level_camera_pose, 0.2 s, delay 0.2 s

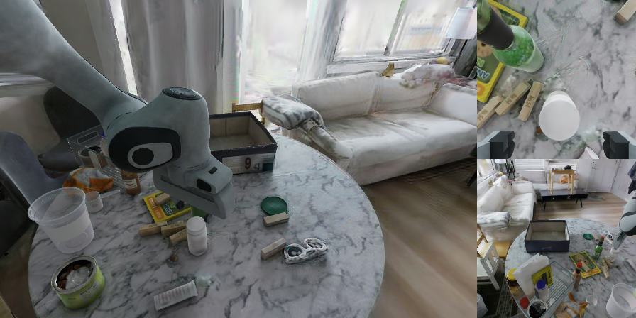R -92 427 411, 0 100 0, 88 0 -48, 70. Camera 568, 2 56 83, 100 -3 0
R477607353500600500588500452070

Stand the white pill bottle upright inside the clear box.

R477610353499600500588500452072
